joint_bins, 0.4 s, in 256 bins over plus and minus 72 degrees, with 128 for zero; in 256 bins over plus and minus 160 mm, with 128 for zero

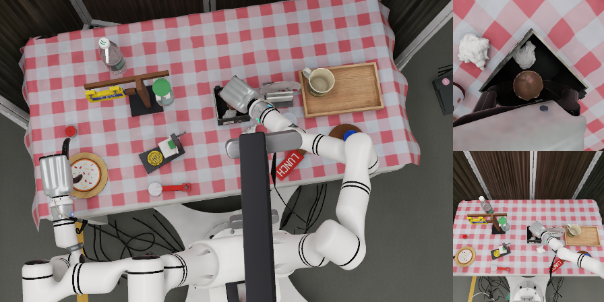R joints 57 -96 29 -73 -35 19 -68, 479 -50 79, 0 0 -100, 72 69 0, 41, tips 2 69 130, 4 131 137, -8 89 82, -26 88 79, -46 93 78. L joints -7 -68 -3 -88 82 87 5, 353 436 215, 53 -25 -81, 85 9 52, 103, tips -4 36 131, -5 155 139, 9 85 83, 27 86 78, 45 93 75. Camera 37 37 1814, 17 -2 -99, -14 -99 0

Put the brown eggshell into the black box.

128 128 128 128 127 128 128 75 128 128 128 128 128 128 128 128 128 128 128 128 128 128 128 128 128 128 128 128 128 128 255 128 128 128 128 128 128 128 128 128 128 128 128 128 128 128
